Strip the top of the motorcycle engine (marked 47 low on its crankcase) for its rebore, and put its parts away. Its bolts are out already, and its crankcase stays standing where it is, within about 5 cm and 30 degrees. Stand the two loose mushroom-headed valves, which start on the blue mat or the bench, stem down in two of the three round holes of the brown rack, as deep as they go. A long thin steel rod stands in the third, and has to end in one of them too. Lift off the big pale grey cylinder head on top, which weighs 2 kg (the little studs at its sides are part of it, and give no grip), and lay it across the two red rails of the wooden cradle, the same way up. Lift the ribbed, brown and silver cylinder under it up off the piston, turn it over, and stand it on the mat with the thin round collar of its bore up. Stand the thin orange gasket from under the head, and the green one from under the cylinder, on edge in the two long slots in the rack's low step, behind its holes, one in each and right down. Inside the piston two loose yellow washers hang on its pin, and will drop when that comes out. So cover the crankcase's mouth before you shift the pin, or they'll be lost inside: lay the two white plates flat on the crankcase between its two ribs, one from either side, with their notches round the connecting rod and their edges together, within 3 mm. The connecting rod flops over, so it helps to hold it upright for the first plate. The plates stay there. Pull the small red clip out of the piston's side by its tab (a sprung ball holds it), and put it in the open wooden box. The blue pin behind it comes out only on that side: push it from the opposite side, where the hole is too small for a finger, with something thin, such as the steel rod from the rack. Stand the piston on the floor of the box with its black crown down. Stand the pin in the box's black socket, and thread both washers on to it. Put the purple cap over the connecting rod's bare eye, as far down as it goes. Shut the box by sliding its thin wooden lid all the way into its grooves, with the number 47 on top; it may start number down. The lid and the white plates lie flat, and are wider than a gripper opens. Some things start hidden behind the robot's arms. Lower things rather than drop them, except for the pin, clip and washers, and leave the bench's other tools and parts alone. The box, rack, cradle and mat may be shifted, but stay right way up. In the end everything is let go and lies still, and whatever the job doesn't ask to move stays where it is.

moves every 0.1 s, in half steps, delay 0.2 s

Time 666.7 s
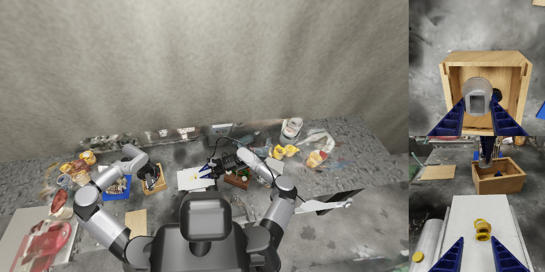C551 R486759379410541485483499599037e583711335 L419765375507600501407507465034e385684314

R501510508 L496534500e509498509
L498530500e507496507
L498524500
L500520502
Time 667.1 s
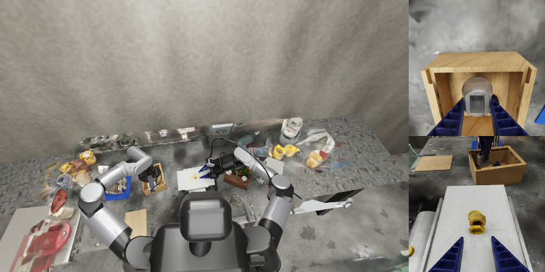C551 R486764381412546485483499599037e579711337 L417773375500600500407500464034e387686317

L498520500
L496516500
L498514500
L498514500
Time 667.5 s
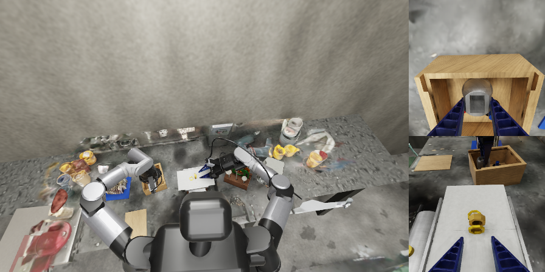C551 R486764382413546485483499599037e579711337 L417776375500600500406500465034e388686318

L498516500
L498516500
L498510500e506494504
L498506502e506492504
